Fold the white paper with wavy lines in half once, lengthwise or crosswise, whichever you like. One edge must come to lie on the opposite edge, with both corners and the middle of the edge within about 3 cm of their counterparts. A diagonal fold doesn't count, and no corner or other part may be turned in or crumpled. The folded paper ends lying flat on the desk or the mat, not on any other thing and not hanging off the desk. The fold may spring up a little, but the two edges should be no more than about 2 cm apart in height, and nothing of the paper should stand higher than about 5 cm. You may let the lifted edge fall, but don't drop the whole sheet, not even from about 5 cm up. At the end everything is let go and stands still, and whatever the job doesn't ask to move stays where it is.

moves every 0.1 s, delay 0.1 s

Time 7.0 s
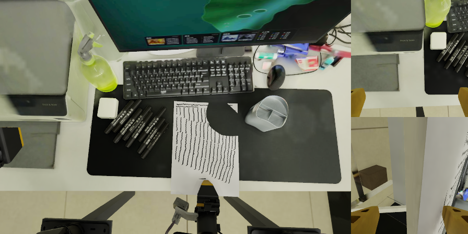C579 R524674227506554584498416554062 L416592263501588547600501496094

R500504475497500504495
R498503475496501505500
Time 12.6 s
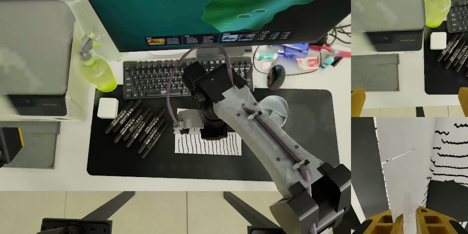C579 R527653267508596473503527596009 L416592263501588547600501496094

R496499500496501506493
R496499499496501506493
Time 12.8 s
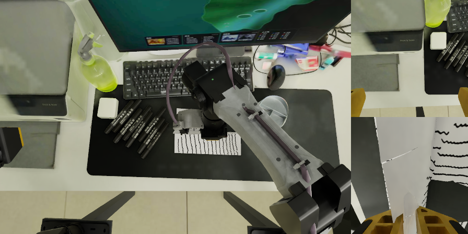C579 R526653268507596472503528596009 L416592263501588547600501496094

R497500499497501505493
R497500499498500504493
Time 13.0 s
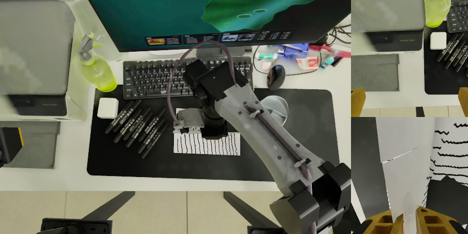C579 R526653268505596471503529596009 L416592263501588547600501496094

R498500499
hold
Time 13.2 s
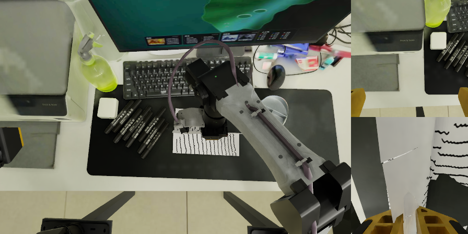C579 R525653267503595470502530595009 L416592263501588547600501496094

hold
hold
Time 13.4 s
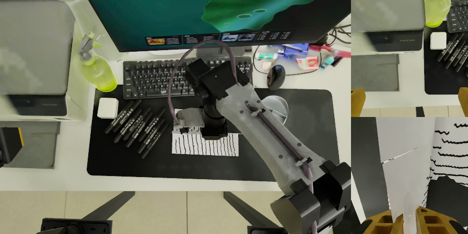C579 R525653267502595469501531595009 L416592263501588547600501496094

hold
R501501502502501499514
R501501504504501499513
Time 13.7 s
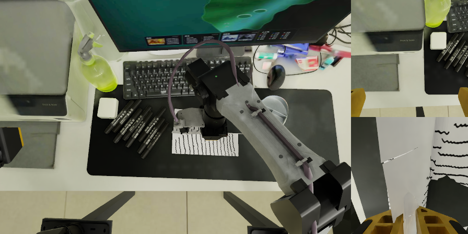C579 R525653267502595469501531595011 L416592263501588547600501496094

R501502511508500499520
R503502514510500498510
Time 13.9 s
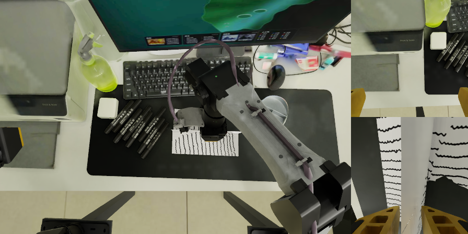C579 R525653269501596471501529596023 L416592263501588547600501496094

R506500519513500497515
R508498523515501496511
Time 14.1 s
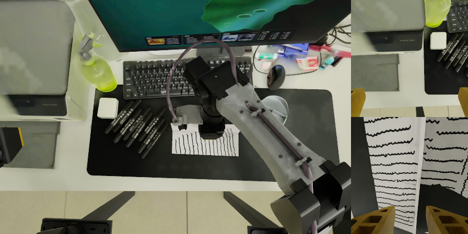C579 R524655272500597477500523597032 L416592263501588547600501496094

R511489524517501496515
R513480522518501496510
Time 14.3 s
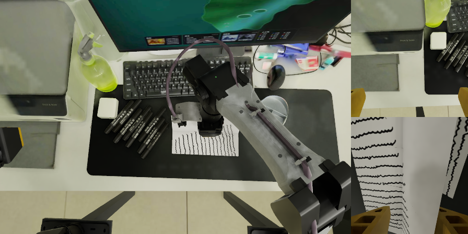C579 R524656277500599485500515599045 L416592263501588547600501496094

R520460516520502496517
R525443512523501497513
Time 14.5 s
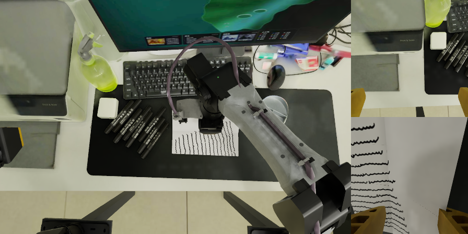C579 R525655279501600491500509600052 L416592263501588547600501496094

R533434502522501497516
R537434495520501497510
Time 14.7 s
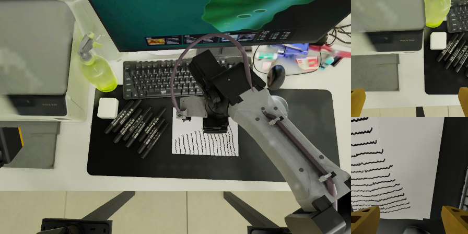C579 R528647281501600501501499600063 L416592263501588547600501496094

R542443486516501497512
R545451480513500496508
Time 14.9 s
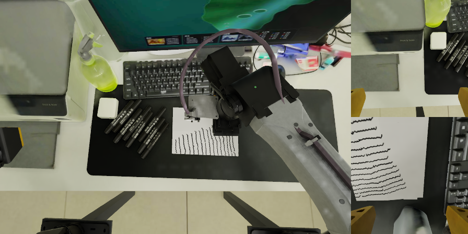C579 R533637279500599510502490599072 L416592263501588547600501496094

R544461478510500496511
R540469478507500497508
